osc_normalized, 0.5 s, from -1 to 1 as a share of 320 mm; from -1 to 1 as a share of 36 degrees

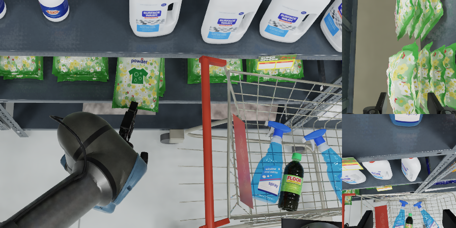R 376 -458 117, 45 0 -89, 0 -100 0, 88. L 412 27 -644, 97 -23 -5, -5 1 -100, 54. Camera -3 1 717, 28 -6 -96, 6 -99 8

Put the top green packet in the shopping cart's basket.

[0.000, 0.000, 0.000, 0.000, 0.000, 0.000, -1.00, 0.075, -0.006, 0.008, 0.002, -0.018, 0.105, -0.26]
